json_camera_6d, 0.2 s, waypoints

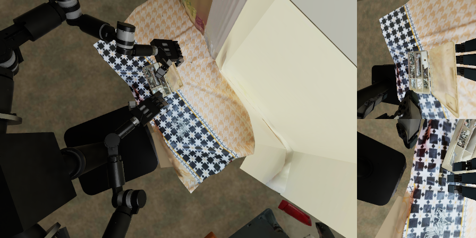R -198 -64 1140, -27 20 94, -96 5 -29, 114, tips -112 -41 144, -159 -168 114, -137 -196 130, -109 -214 123. L -91 -268 1047, -58 35 74, 31 -75 59, 114, tips -113 42 144, -162 175 127, -136 196 128, -108 213 118. Camera 1200, 0 -4 -100
{"right": {"position": [-0.198, -0.064, 1.140], "rotation": [0.102, 0.979, -0.176, -0.957, 0.048, -0.288], "gripper": 0.114, "thumb": [-0.112, -0.041, 0.144], "index": [-0.159, -0.168, 0.114], "middle": [-0.137, -0.196, 0.130], "ring": [-0.109, -0.214, 0.123]}, "left": {"position": [-0.091, -0.268, 1.047], "rotation": [-0.756, -0.567, -0.326, 0.307, -0.748, 0.589], "gripper": 0.114, "thumb": [-0.113, 0.042, 0.144], "index": [-0.162, 0.175, 0.127], "middle": [-0.136, 0.196, 0.128], "ring": [-0.108, 0.213, 0.118]}}

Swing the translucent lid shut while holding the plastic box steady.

{"right": {"position": [-0.198, -0.064, 1.140], "rotation": [0.106, 0.978, -0.179, -0.954, 0.050, -0.295], "gripper": 0.114, "thumb": [-0.112, -0.040, 0.144], "index": [-0.159, -0.168, 0.115], "middle": [-0.136, -0.195, 0.131], "ring": [-0.109, -0.214, 0.123]}, "left": {"position": [-0.111, -0.258, 1.031], "rotation": [-0.772, -0.556, -0.309, 0.318, -0.758, 0.570], "gripper": 0.114, "thumb": [-0.112, 0.042, 0.144], "index": [-0.162, 0.175, 0.127], "middle": [-0.135, 0.196, 0.128], "ring": [-0.108, 0.213, 0.117]}}
